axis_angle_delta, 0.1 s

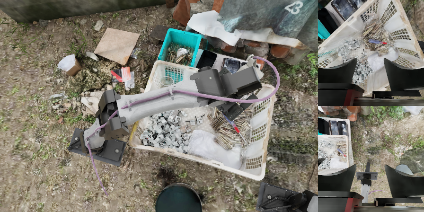R 276 -411 635, 49 1 -87, 0 -100 -1, 87. L 256 -60 453, 28 -31 -91, -58 -81 9, 82. Camera 53 6 1196, 18 19 -97, 27 -95 -13

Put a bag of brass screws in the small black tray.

right position: 0.0 0.0 0.0
left position: -2.3 -2.1 -0.6; rotation: -0.09 0.06 0.99 7.8; gripper: 8.3
